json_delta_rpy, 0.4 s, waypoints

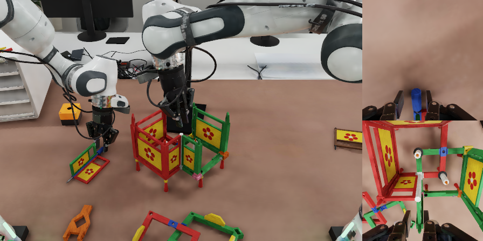R 269 -13 255, -20 -21 -96, 72 -70 0, 19. L 417 296 19, -23 12 -97, -46 -89 0, 34. Camera -502 0 817, 81 -1 -59, 0 -100 1

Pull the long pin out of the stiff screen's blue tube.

{"right": {"position": {"x": -0.8, "y": -0.7, "z": 0.0}, "rotation": {"roll": 0.2, "pitch": 0.1, "yaw": 0.0}, "grip": 0.22}, "left": {"position": {"x": 0.1, "y": -1.0, "z": -1.0}, "rotation": {"roll": -0.5, "pitch": 0.0, "yaw": 0.0}, "grip": 0.00}}
